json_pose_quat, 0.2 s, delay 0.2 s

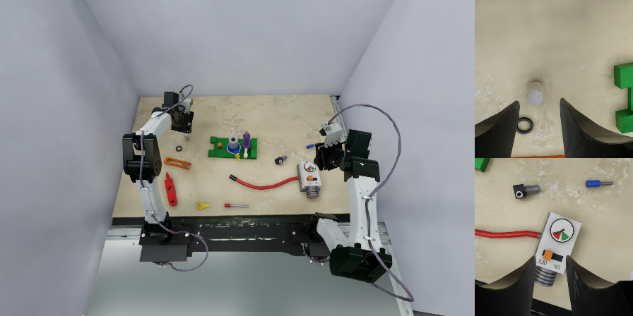R 240 -305 215, 68 24 -70, 35 -94 1, 31. L 486 258 75, 50 -17 -85, -28 -96 3, 44. Camera -163 8 966, 48 0 -88, -1 -100 -1
{"right": {"position": [0.240, -0.305, 0.215], "rotation": [0.066, -0.906, -0.163, -0.385], "gripper": 0.031}, "left": {"position": [0.486, 0.258, 0.075], "rotation": [0.053, 0.952, -0.134, 0.270], "gripper": 0.044}}

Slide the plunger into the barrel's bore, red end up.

{"right": {"position": [0.240, -0.305, 0.216], "rotation": [0.065, -0.906, -0.164, -0.385]}, "left": {"position": [0.486, 0.265, 0.069], "rotation": [0.041, 0.953, -0.124, 0.274], "gripper": 0.045}}
